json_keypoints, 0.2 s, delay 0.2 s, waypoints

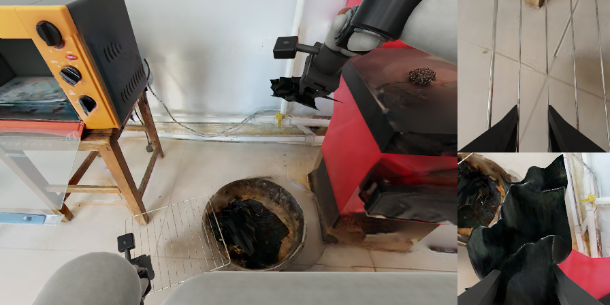R 543 -109 591, 39 18 -90, 89 -32 32, 33. L 322 358 113, 57 21 -80, 35 -94 0, 26. Base. Camera 64 61 865, 71 2 -70, 1 -100 -1
{"right": {"points": [495.6, -130.8, 699.2, 519.1, -101.0, 582.3, 566.0, -117.8, 599.4]}, "left": {"points": [253.9, 332.6, 208.8, 330.1, 336.1, 113.4, 314.2, 379.3, 113.4]}, "base": [0.0, 0.0, 0.000]}

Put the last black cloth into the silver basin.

{"right": {"points": [487.6, -125.8, 573.5, 532.1, -84.4, 469.5, 548.6, -94.7, 474.4]}, "left": {"points": [254.5, 332.4, 208.7, 324.8, 348.2, 112.2, 317.7, 366.9, 112.2]}}
